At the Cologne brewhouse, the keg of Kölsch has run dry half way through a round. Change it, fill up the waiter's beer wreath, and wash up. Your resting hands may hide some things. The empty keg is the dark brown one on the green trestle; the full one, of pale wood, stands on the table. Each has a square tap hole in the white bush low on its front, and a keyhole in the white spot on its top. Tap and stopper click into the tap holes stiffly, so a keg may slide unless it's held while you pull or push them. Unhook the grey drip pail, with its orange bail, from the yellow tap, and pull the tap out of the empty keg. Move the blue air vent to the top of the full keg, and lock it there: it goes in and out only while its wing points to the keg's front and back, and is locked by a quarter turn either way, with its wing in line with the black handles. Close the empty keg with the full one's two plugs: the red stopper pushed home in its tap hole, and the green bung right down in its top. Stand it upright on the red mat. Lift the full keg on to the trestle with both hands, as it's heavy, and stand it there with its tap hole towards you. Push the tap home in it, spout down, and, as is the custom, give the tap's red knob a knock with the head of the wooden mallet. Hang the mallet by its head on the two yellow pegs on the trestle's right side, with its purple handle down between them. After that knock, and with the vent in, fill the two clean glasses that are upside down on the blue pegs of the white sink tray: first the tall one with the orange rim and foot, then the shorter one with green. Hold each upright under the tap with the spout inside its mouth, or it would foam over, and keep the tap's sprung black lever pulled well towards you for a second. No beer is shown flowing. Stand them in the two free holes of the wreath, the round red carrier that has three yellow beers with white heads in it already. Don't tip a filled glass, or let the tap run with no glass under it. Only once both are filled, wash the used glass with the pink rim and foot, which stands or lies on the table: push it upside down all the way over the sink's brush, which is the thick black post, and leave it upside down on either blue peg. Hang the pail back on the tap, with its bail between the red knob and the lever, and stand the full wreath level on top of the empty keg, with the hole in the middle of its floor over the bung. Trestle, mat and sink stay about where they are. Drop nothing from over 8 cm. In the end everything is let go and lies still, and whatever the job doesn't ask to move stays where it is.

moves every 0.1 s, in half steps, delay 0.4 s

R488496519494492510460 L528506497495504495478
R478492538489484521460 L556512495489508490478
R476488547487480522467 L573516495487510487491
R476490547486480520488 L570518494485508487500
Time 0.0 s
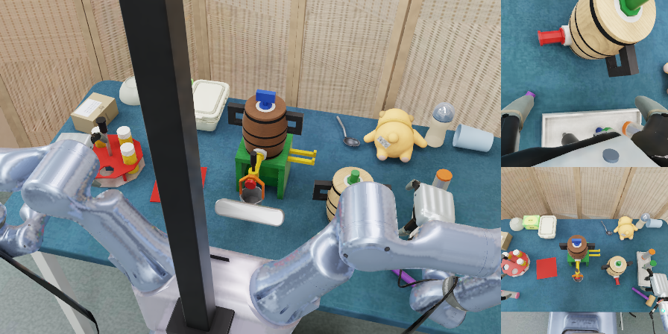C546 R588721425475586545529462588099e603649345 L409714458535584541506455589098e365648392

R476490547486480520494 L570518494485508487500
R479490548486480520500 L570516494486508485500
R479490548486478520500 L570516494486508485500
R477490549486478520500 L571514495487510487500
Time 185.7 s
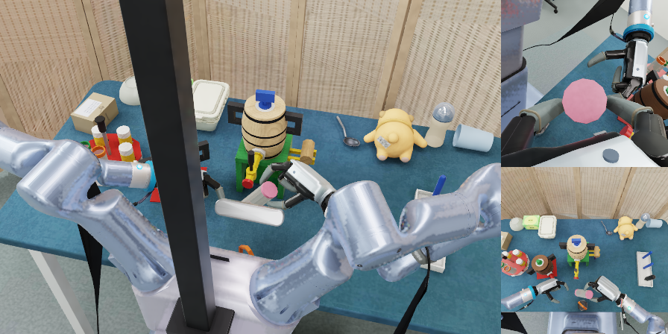C546 R510701422413549493472463589038e599651372 L476725428558538428571520568067e375653414

R574492499491514490490 L538556477517512502500
R572492499492514492490 L537552475515510501500
R570492500494514491490 L535550475515510501500
R570492500494514491490 L537552473515510501500
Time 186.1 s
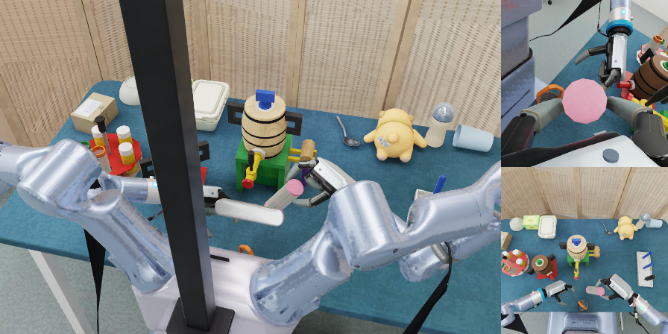C546 R524700422415553498479469593038e602640366 L483736424552548429576513564067e378666411

R574492501491514490490 L523532482508506500500
R579494502491514490490 L508510492
R574494501493514489490
R574496501493514489490
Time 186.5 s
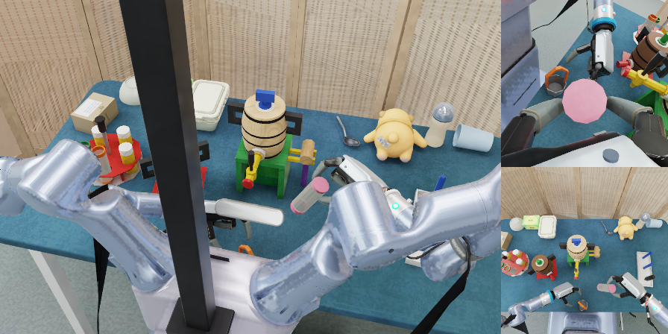C546 R537698422418557503486475596038e602630362 L490747420546557432580506559067e384677409

R576494500491516490490
R577496502493516489490
R576498500493514489490
R576500500491514490490
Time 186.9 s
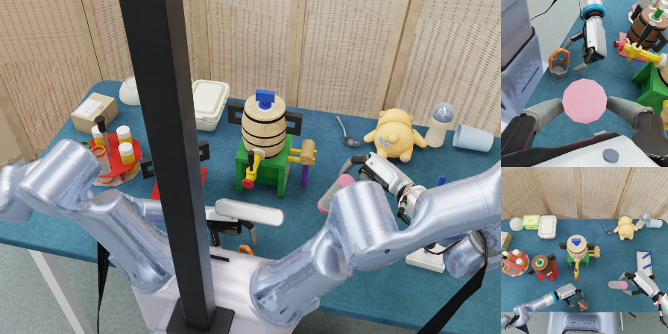C546 R551696422422562507493481598038e600621358 L493749418545558432581505558067e386680408

R574500501491514490490
R574502501492516492490
R576502500492516492490
R574504501493514489490
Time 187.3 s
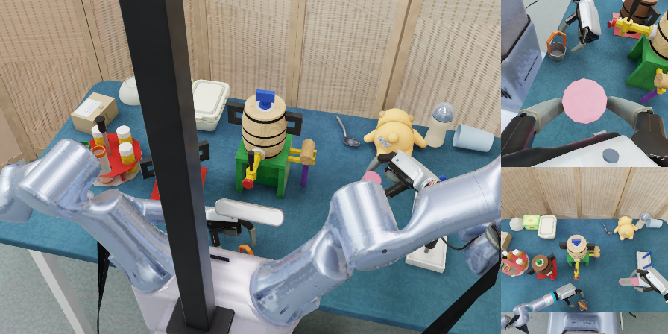C546 R565695422426567511502486599038e598614356 L492749418545558432581505558067e386680408

R574508501493514489490
R574510501492514492490
R572510499492514492490
R570512500492514492490
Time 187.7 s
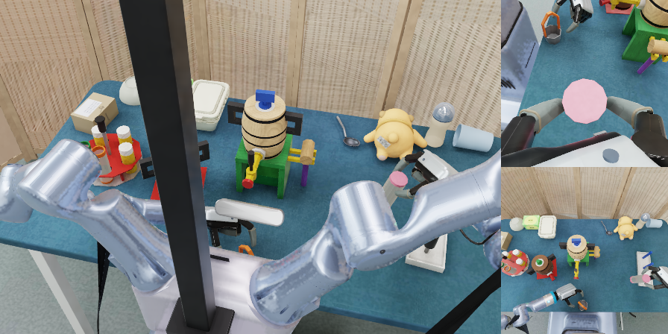C546 R579695423431571515512491599038e596610355 L492749418545558432581505558067e386680408

R564514501492514492490
R558514501494512493490
R545510500495508495490
R526508498497504497490
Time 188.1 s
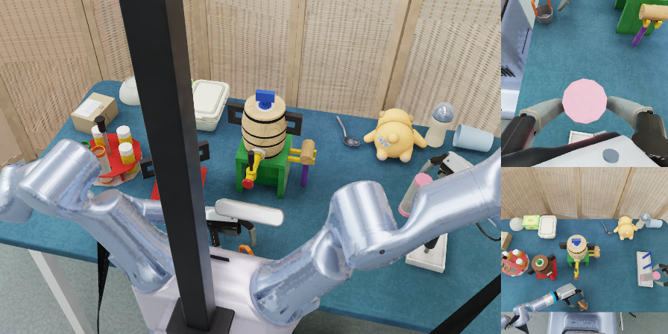C546 R591697423436575517519494598038e595609355 L492749418545558432581505558068e386680408

R520508499497504497490
R520508499498506499490
R525508500498506499490
R520506499
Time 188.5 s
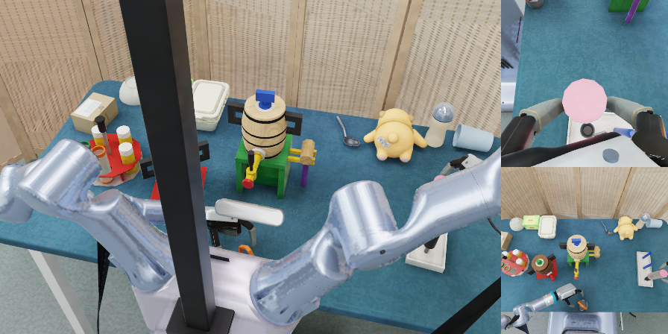C546 R602699423441579518527498596038e595610355 L492749418545558432581505558068e386680408

R518506498498504499490
R516506498
R518506498497504497490
R516506498
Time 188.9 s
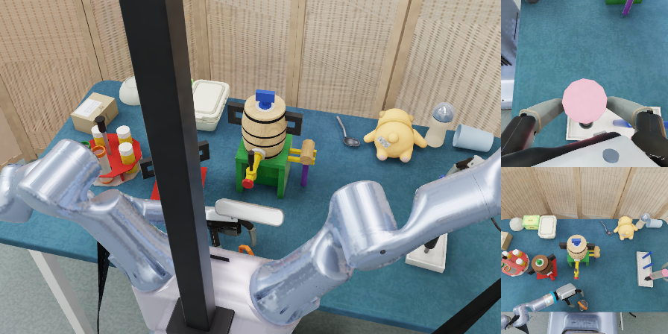C546 R606701423442580519529498596038e596610355 L492749418545558432581505558068e386680408

R510504500
R506502501
hold
hold
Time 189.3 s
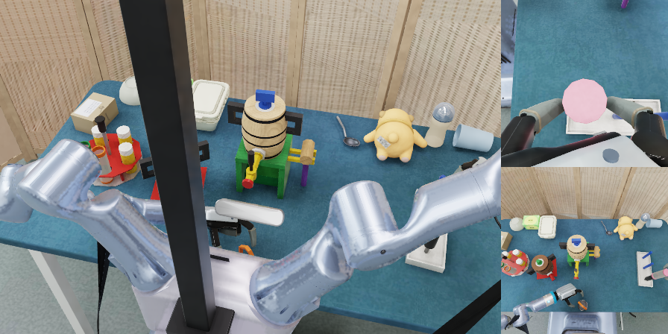C546 R609702423444581519531499595038e596611356 L492749418545558432581505558068e386680408

hold
R502514500 L507510488
R502526500498502500490 L515520476
R500534500 L521526468
R500536502499500502490 L521528468
R500550502 L515518476
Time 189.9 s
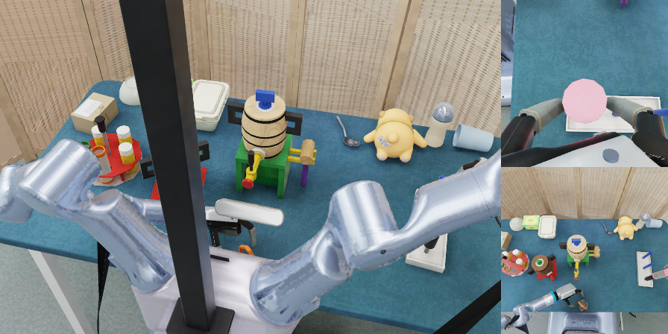C546 R610702423444581519531499595038e596612356 L493750418545558432581505558068e386681407

R500562500 L506510484
R498570500 L503506493500500500470
R496568501 L501504496500500500470
R496568501 L501500496500500500486
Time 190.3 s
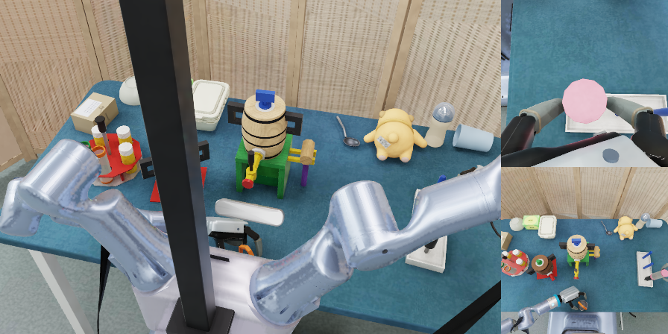C546 R610709423444581518531501595038e599617357 L496754413545558432581505558068e389685403

R498568500 L500500498500500500493
R499556502 L500500498498502500493
R499544502 L501500498498502500493
R499522502 L499476504500496500490
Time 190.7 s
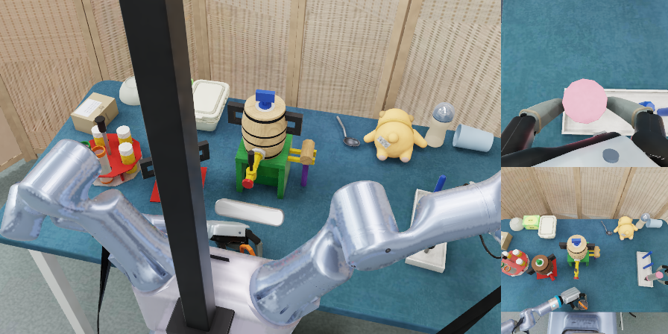C546 R610721423444581518531501595038e602627358 L497755412545558432581505558055e390687402

R500506500 L496454511498492500490
L491452531497480503490
L484468547495470505490
R500470500 L481474550491464504490
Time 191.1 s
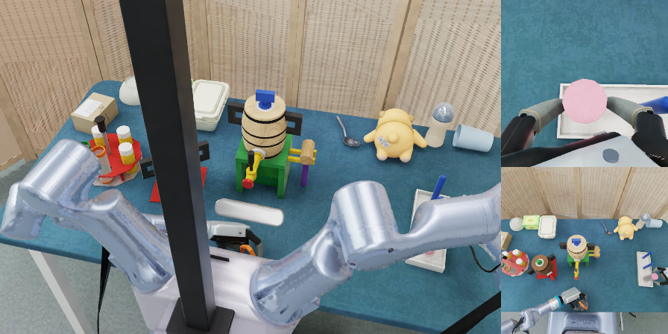C546 R610733423443580518531501595038e603638358 L497755411545558432581505558055e389686402

R500440500 L485474549492466502490
R502448501 L490482529496478501490
R502450501 L491482531494478501490
R500436500 L491476539493472504490
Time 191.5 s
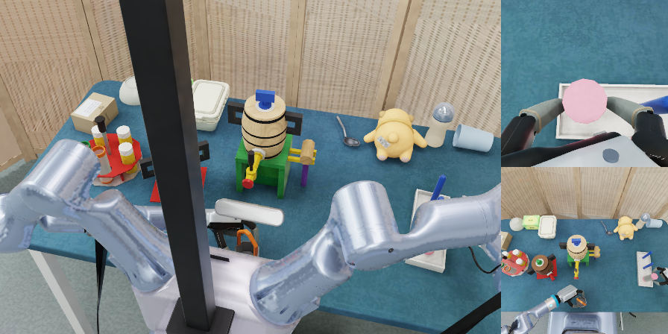C546 R610732423443580518531501595038e603638358 L495747417553558438572508569055e385686393

R504448501 L493482532496480501490
R504448499 L495482530496480501490e521514466
R500436500 L491478541495472503490
R504448501 L496480534499480502490
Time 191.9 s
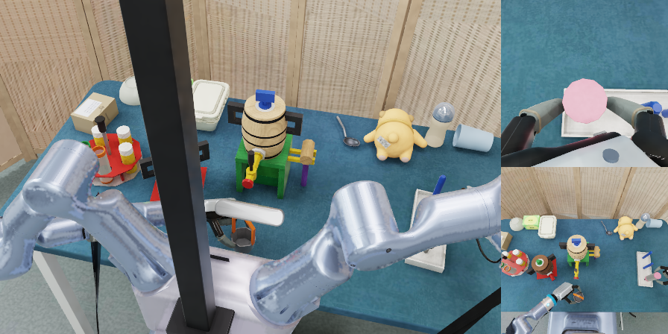C546 R609722423443580518531501595038e602629358 L493742425563556447558512581055e386689381

R504450499 L498480533496480501490
R500438500 L498476542494472501490
R502448501 L502476533498478500490
R512468524 L501492512498492500490e500502510
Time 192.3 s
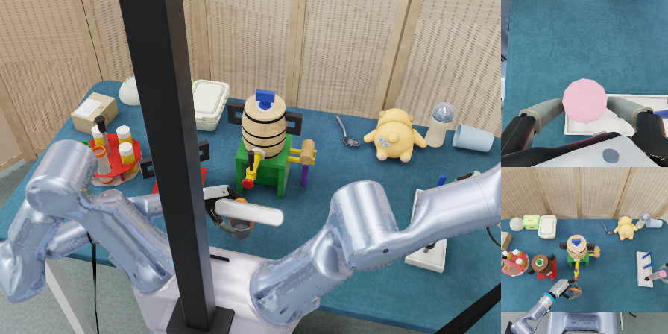C546 R609712423443580518531501595038e600620357 L492739431569556455545515588055e391692372

R517476545 Le477494526
R515480538 L500504498
R515490536
R515500538
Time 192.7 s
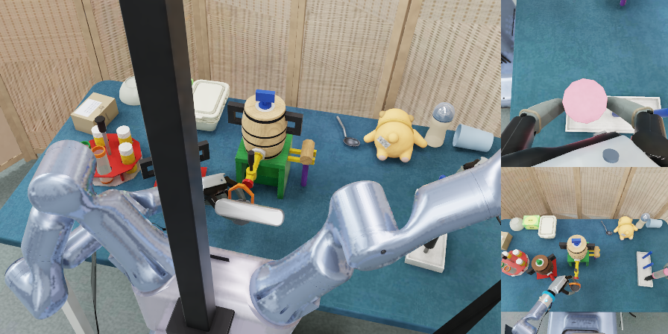C546 R610702424443580518532501595038e596611356 L491734438576555465530518594055e400696366

R515498544 Le485494516
R504500526 Le482494519
R505504519
R505508519
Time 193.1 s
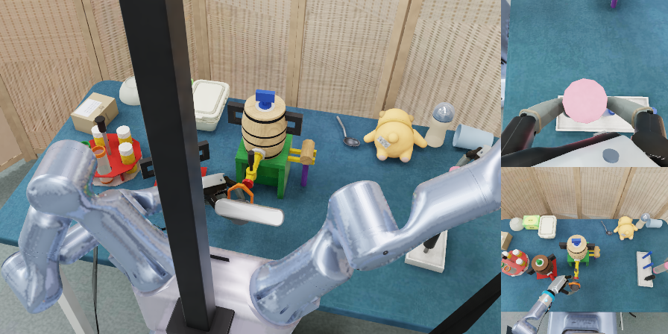C546 R613700431443580518532501595038e596611359 L491734438575556465531518594055e398696369

R505508521
R502506518
R504504516 Le484494518
R504504516 Le484492520
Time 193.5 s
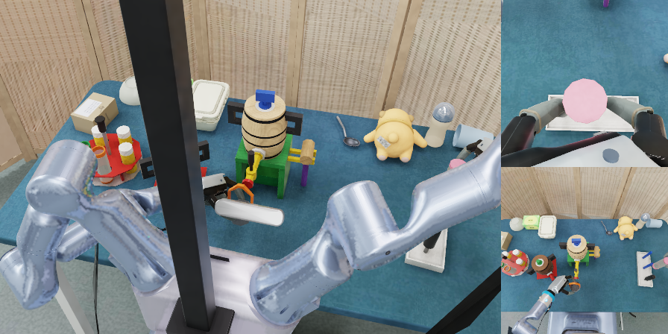C546 R615700437444581518532501595038e596613362 L491735438575556465531518593055e396695370

R504504516
R503506514
R500502510
R499500504
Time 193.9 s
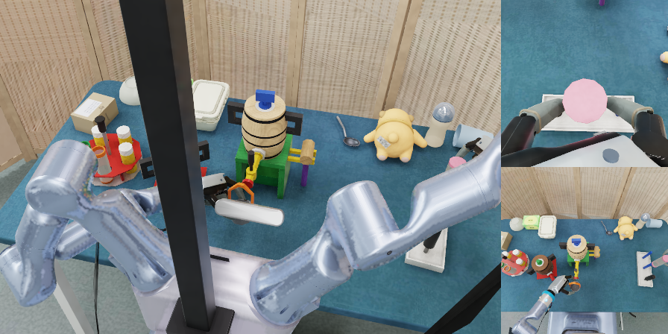C546 R616701440443580518532501595038e597615363 L491734438575555465530518593055e395695372

hold
hold
hold
hold
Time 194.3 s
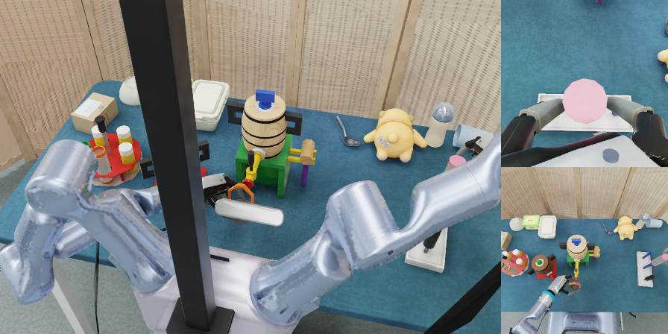C546 R617702441444581518532501595038e597617365 L491734438575556464531518593055e394694373

R499518502 L512500516501498498490
R500538502500500502490 L524500531501496494490
R500558498 L525496543503496493490
R501566498 L519496545507498496490
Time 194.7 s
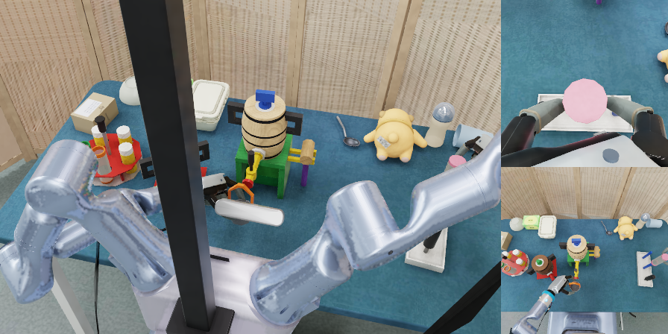C546 R617702442444581518531501595038e597617365 L491734438575556465531518593055e395695373

R498570500 L515496544513498495490e506504525
R498572500 L512498542517498494490e509504512
R498574499 L506506525518500498490
R498576499 L505508513512498497490
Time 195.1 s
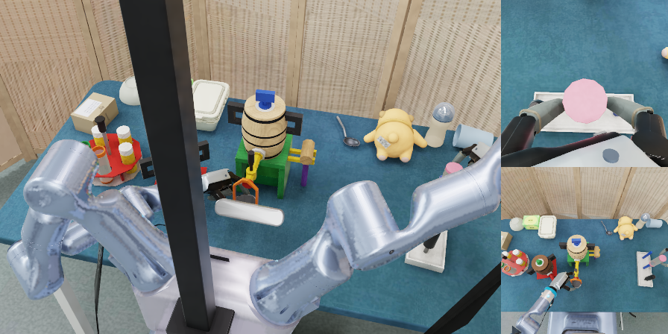C546 R617710442443580518531501595038e599623366 L495735444577555467530516594055e398697376

R498562500 L502510510509498496490
R498550500 L502512508509498496490e515504484
R500526500 L499508506
R498510499 L498504500
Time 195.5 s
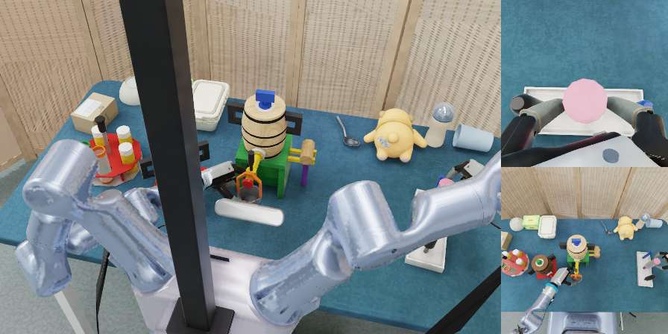C546 R617724442443580518531501595038e601635367 L497736450579555473529506596055e400698378

R500500500500500502524 L500500500500500500527
R502500500500500502524 L500502500498500500527
R501502498500500500513 L500502500500500500515
R499504496500500500505 L500500500500500500506
